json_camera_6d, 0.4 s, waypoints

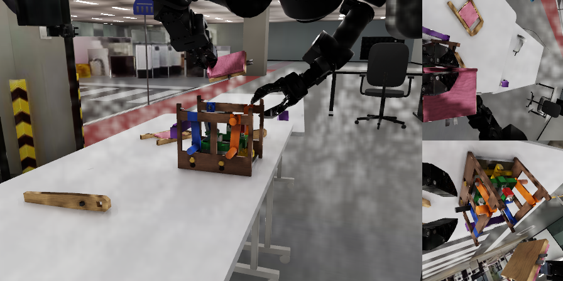R 144 -100 1054, -84 48 -24, -52 -85 13, 37. L -8 -203 905, 31 29 91, 95 -16 -28, 7. Camera 318, 0 -96 -27
{"right": {"position": [0.144, -0.100, 1.054], "rotation": [0.146, -0.235, -0.961, -0.516, -0.847, 0.129], "gripper": 0.037}, "left": {"position": [-0.008, -0.203, 0.905], "rotation": [-0.069, -0.944, 0.323, 0.947, -0.164, -0.276], "gripper": 0.007}}

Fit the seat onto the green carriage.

{"right": {"position": [0.144, -0.059, 1.083], "rotation": [0.074, -0.142, -0.987, -0.565, -0.822, 0.076], "gripper": 0.037}, "left": {"position": [-0.010, -0.193, 0.908], "rotation": [0.051, -0.919, 0.391, 0.966, -0.055, -0.254], "gripper": 0.000}}
